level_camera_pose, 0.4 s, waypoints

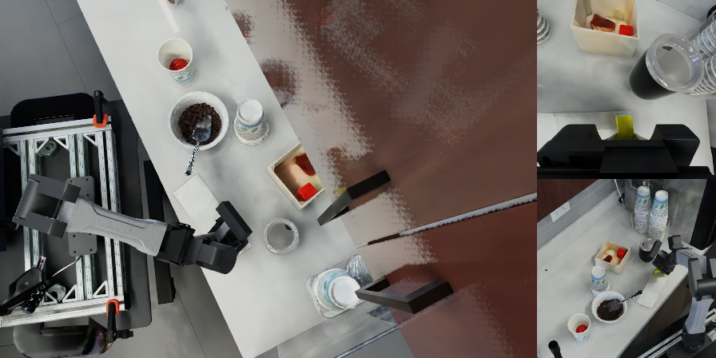R -84 1208 53, 54 82 19, 59 -22 -78, 30. Camera 1246, 1 98 19, 100 -1 0
R479802263554582519559478422030

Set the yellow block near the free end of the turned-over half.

R479802263554582519559479422059
